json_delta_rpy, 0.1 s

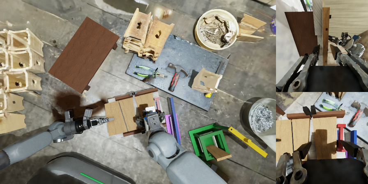R 420 -97 152, 29 23 -93, 62 -78 0, 95. L 314 58 125, 59 -81 1, -1 1 100, 35. Camera 423 -39 1003, 8 4 -100, 41 -91 0

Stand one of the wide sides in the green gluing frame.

{"right": {"position": {"x": 2.0, "y": 2.2, "z": -5.7}, "grip": 0.95}, "left": {"position": {"x": 0.8, "y": -0.9, "z": 0.9}, "rotation": {"roll": -0.2, "pitch": -0.1, "yaw": 0.0}, "grip": 0.36}}
